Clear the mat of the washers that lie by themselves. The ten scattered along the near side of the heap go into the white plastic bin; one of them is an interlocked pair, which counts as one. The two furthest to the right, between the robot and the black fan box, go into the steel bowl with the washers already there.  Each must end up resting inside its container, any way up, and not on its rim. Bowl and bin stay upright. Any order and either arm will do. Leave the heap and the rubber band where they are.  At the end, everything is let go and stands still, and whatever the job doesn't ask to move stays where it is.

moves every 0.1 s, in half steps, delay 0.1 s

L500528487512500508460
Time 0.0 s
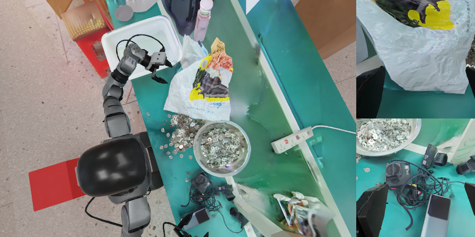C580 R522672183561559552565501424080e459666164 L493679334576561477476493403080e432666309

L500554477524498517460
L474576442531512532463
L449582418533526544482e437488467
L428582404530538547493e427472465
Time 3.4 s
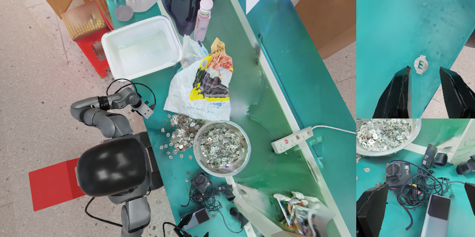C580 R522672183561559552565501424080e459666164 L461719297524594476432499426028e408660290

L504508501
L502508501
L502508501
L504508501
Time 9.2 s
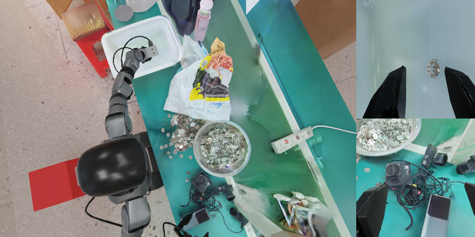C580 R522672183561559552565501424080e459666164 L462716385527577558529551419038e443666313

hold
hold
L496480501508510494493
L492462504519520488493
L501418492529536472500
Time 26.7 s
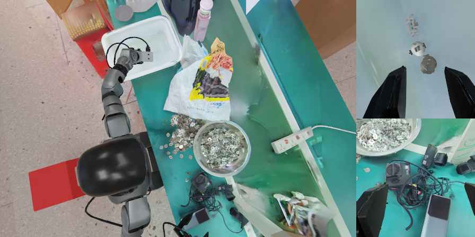C580 R522672183561559552565501424080e459666164 L452717379515588546498546411038e435661313

L501496503
hold
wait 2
L511470498496508492493
L522442493495514485493
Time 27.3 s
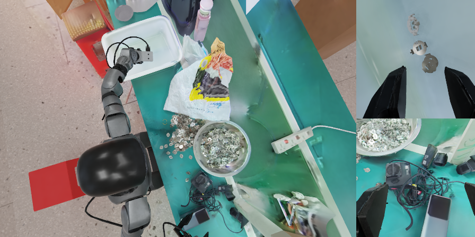C580 R522672183561559552565501424080e459666164 L452716379515588546497547412036e434660313

L553410477492526476500
L579394463488534468500
L601386445487540466500
L607390432486542467500
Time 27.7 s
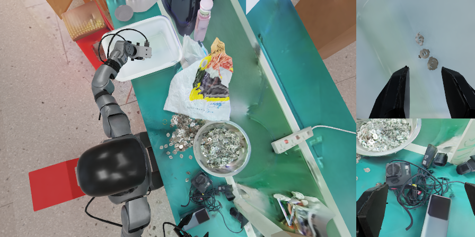C580 R522672183561559552565501424080e459666164 L458702375529588537488542410031e429653313

L607416409483542477500
L602438394480542484500
L585476375475542493500
L567506367473540499500
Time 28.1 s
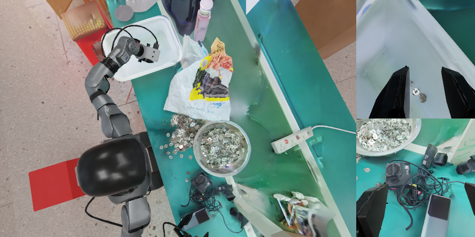C580 R522672183561559552565501424080e459666164 L476689358546587517468534411031e426648312

L550528361471536503500
L538540359471534504500
L524546356471530504500
L518546354473530503500
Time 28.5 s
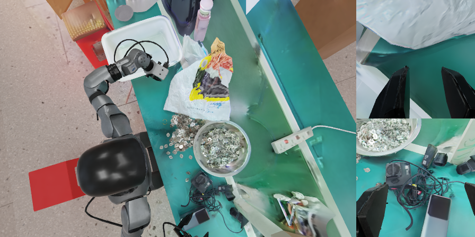C580 R522672183561559552565501424080e459666164 L485694334545589492447519417031e424648311

L508544352473526503500
L502544352473524503500
L494544351472520501500
L488544351472518501500
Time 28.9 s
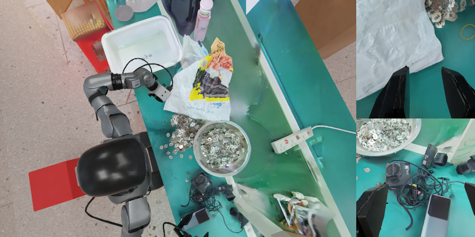C580 R522672183561559552565501424080e459666164 L486702309539588472434505425031e423651310

L480548355473512499500
L477550358475508498500
L484552378480500495500
L495550396486496493500
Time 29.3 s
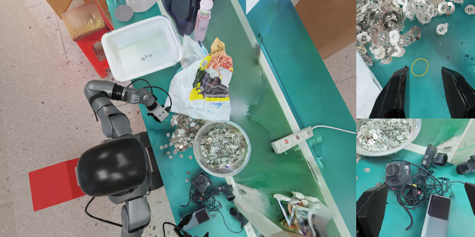C580 R522672183561559552565501424080e459666164 L484710285538582457429496430031e422656308

L507542428493494491500
L511534451497494490500
L508518471498496493500
L502508484
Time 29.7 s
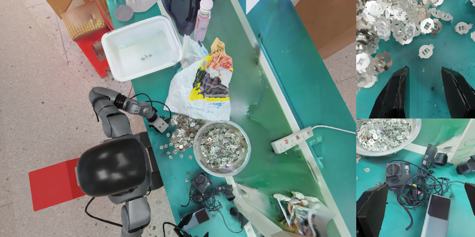C580 R522672183561559552565501424080e459666164 L485717274544579457431498427031e423664305

L500500487
L501498490
L501498490
L501498490
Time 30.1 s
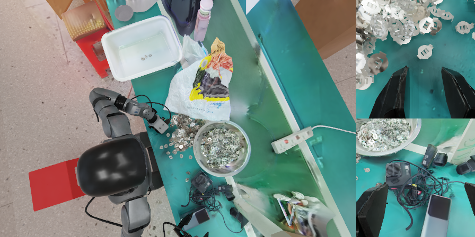C580 R522672183561559552565501424080e459666164 L485718274544579457432499427031e423664304

L501498492
L500498494
L501498496
hold
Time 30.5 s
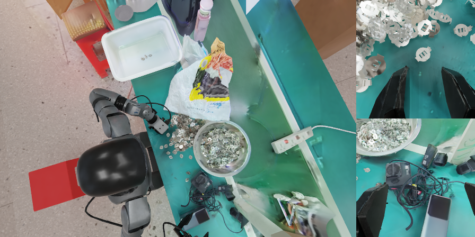C580 R522672183561559552565501424080e459666164 L486718273545578456432498427031e423665304

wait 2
L507508492
L513514488
L512520490
L504524495
L504520495
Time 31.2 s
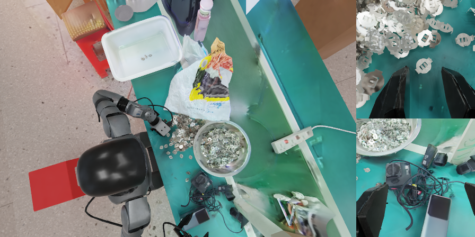C580 R522672183561559552565501424080e459666164 L488719270546577455431498427031e425668303

L504518495
L503514499
L497516503
L494516506
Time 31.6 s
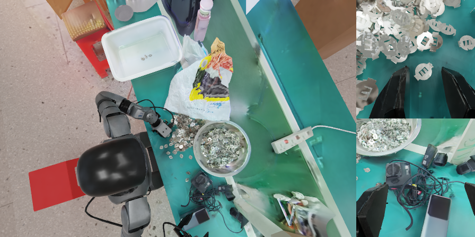C580 R522672183561559552565501424080e459666164 L489722269545577455431498427031e426670303

L494512504502500501469
L494508504502498501469
L495508502501498503483
L495508502501498503483
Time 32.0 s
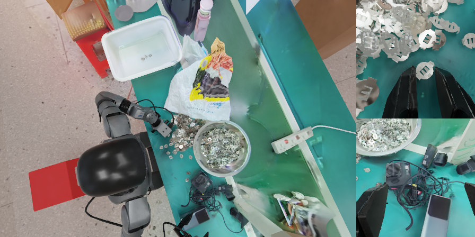C580 R522672183561559552565501424080e459666164 L490722269546577456431500427018e426670303

L494508504501500504483
L492508504
L494508504
L492508506
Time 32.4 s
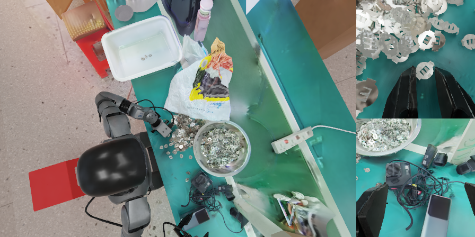C580 R522672183561559552565501424080e459666164 L490722269546577456431500428018e425670303

L492508506
L492508504
L494506504
L480478508495498502490
L467448509489500502490
L469424546491496501490
L486408580498492495490
L496426624510482495490
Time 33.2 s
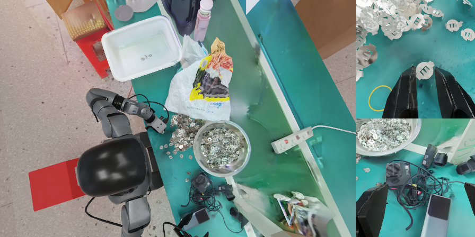C580 R522672183561559552565501424080e459666164 L481716275542578454434492426018e420662303

L506442644519478494490
L505452659525474496490
L498456661525470496490
L496448660525468494490
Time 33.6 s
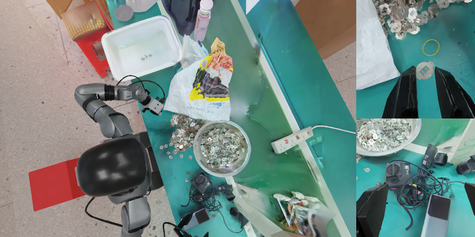C580 R522672183561559552565501424080e459666164 L479708299547582468444500417018e415652303

L494444659526468492490
L490434658527468490490
L486430657527466490490
L482424657528464487490
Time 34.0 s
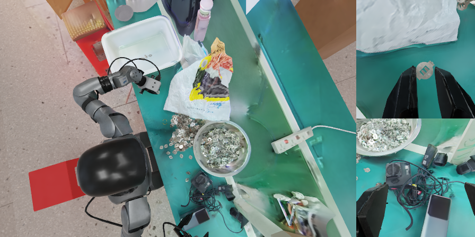C580 R522672183561559552565501424080e459666164 L477700325552585488461512409018e415651303

L477424658530462487490
L462440659529458489490
L450454656528454493490
L433502640525452502490
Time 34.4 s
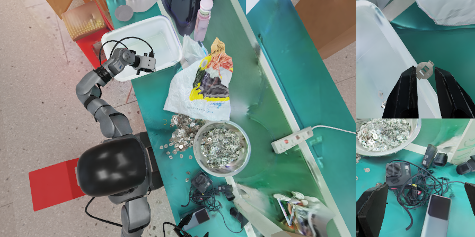C580 R522672183561559552565501424080e459666164 L472691351556582513482527405018e418650306

L419540624520450509490
L413580594515456516490
L411598576513458522490
L421596555511464523490
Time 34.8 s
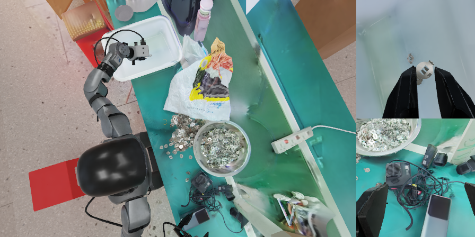C580 R522672183561559552565501424080e459666164 L459700371544582537508537407017e423654309

L424590539508468524490
L441566523508478520490
L453546517507484515490
L474518512506492508522
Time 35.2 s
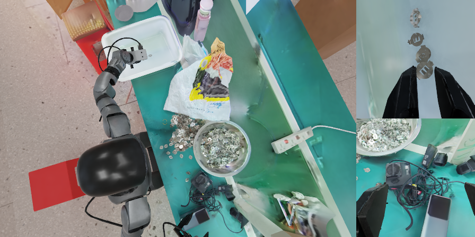C580 R522672183561559552565501424080e459666164 L448715376526585546519542411017e428660310

L488502510503496503522
L495492509504498501516
L499490508
L501490509
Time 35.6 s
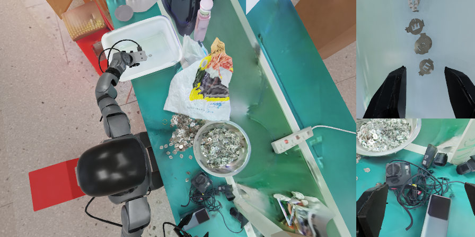C580 R522672183561559552565501424080e459666164 L446718376523585547519543412038e429662310

L501490509
L500492506
L501492504
L505494504
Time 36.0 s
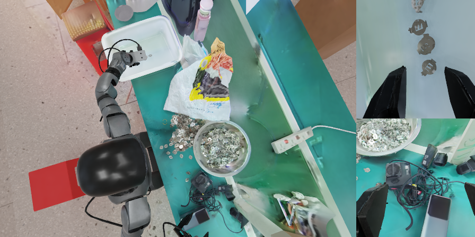C580 R522672183561559552565501424080e459666164 L446717377523585548520544413038e429662310

hold
hold
hold
L523474506497508501490
L545450512494514504490
